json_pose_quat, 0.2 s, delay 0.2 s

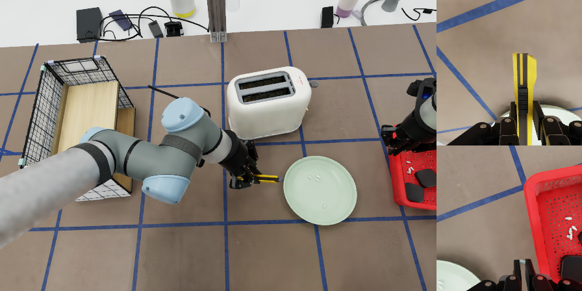R 462 -437 117, 0 0 -100, -32 -95 0, 9. L 415 -85 85, -16 -48 -87, 95 -31 0, 20. Camera 173 -23 799, 43 4 -90, -2 -100 -6
{"right": {"position": [0.462, -0.437, 0.117], "rotation": [0.000, 0.986, -0.164, 0.000], "gripper": 0.009}, "left": {"position": [0.415, -0.085, 0.085], "rotation": [0.152, 0.783, 0.565, -0.210], "gripper": 0.020}}

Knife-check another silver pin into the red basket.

{"right": {"position": [0.444, -0.530, 0.114], "rotation": [0.000, 0.984, -0.176, 0.000], "gripper": 0.000}, "left": {"position": [0.416, -0.085, 0.085], "gripper": 0.000}}
